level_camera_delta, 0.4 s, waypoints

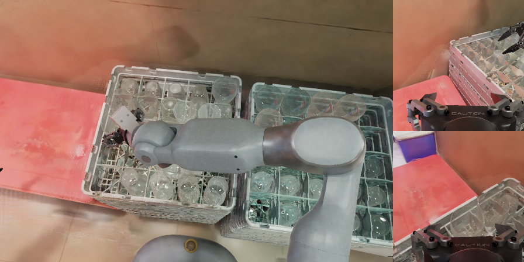R -249 791 335, -52 72 47, 67 0 74, 100. L -560 723 206, 52 59 62, 79 -5 -62, 101. Camera 1667, 0 93 37, 100 0 0

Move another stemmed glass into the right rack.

R486536511500501500501
